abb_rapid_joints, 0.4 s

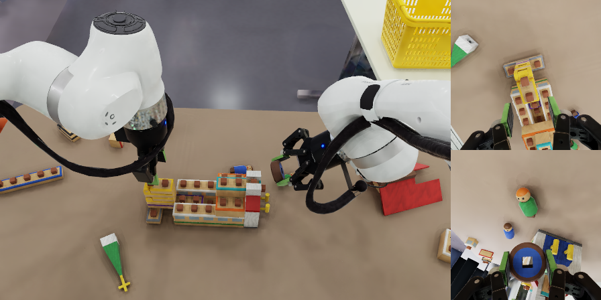R joints 1 5 19 -134 63 144 40, 510 -137 82, 12 63 -77, -92 -21 -32, 51. L joints -17 -3 -14 -123 1 122 -114, 453 131 152, 0 0 -100, 99 -11 0, 52. Camera 12 -32 778, 62 3 -78, 4 -100 0
T_ROB_R: MoveAbsJ [0.8,4.9,18.6,-133.5,63.4,143.7,40.1], vmax, fine, tool0;
T_ROB_R: g_MoveTo 51.4;
T_ROB_L: MoveAbsJ [-17.4,-2.7,-14.0,-123.1,0.5,121.8,-114.3], vmax, fine, tool0;
T_ROB_L: g_MoveTo 51.7;

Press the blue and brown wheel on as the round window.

T_ROB_R: MoveAbsJ [-2.9,2.6,16.0,-137.4,73.5,129.8,40.1], vmax, fine, tool0;
T_ROB_R: g_MoveTo 11.8;
T_ROB_L: MoveAbsJ [-17.3,-2.3,-14.1,-123.5,0.7,122.5,-119.4], vmax, fine, tool0;
T_ROB_L: g_MoveTo 51.3;
